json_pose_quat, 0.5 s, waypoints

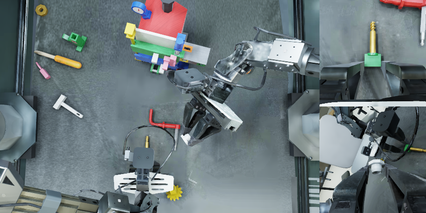R -26 -60 190, -77 53 -36, 60 38 -70, 24. L -107 46 19, 43 -2 -90, -2 -100 1, 25. Camera 2 -2 719, 8 1 -100, -1 -100 -1
{"right": {"position": [-0.026, -0.060, 0.190], "rotation": [0.559, -0.552, -0.615, 0.071], "gripper": 0.024}, "left": {"position": [-0.107, 0.046, 0.019], "rotation": [0.005, 0.976, -0.011, 0.220], "gripper": 0.025}}

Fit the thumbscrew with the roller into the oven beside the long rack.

{"right": {"position": [-0.031, -0.033, 0.189], "rotation": [0.543, -0.510, -0.665, 0.049], "gripper": 0.000}, "left": {"position": [-0.116, 0.063, 0.117], "rotation": [0.000, 0.945, -0.193, 0.265], "gripper": 0.000}}
